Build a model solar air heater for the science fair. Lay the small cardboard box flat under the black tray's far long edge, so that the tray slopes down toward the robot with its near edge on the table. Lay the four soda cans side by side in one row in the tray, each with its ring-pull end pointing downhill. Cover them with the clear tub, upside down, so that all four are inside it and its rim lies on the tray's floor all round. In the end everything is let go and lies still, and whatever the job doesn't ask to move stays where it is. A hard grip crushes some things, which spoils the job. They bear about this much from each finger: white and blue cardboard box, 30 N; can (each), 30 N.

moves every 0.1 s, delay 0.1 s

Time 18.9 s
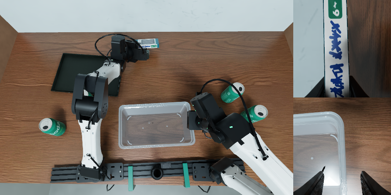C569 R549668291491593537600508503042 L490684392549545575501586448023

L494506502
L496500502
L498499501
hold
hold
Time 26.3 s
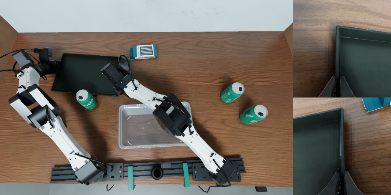C569 R467700363488567573596525493006 L380700375523566572597476490006

R499490498500500500506 L502490500500501500506
R499481498 L502481500
R502473499500499500500 L505471500501500500500
R504465500502498501500 L506462502503499501500
R511461503503497501500 L514458502504499501500
R518457504504497501500 L521454503505498501500
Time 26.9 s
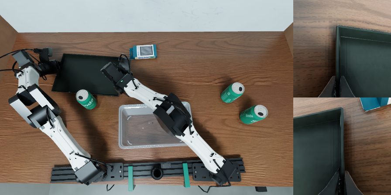C569 R468700362489569572597524492006 L381700374524567570596474491006

R527459507505497501500 L529455505506498501500
R532461508506497501500 L534456506507498502500
R538463510507497502500 L541456506507498502500
R542464510507497502500 L545457506507498502500
R547465511506497501500 L550459506507498502500
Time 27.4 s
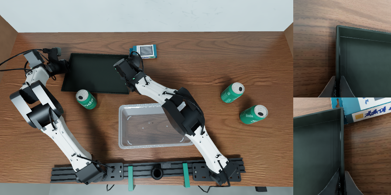C569 R483698366486568572597524495006 L396698374522566572596474494006

R551465512506497501500 L554462505507498501500
R553467513507497501500 L556463505507498501500
R554468513507497501500 L557464505507498501500
R554468514507497501500 L557464504507499501500
R554467514507497501500 L557465504507499501500
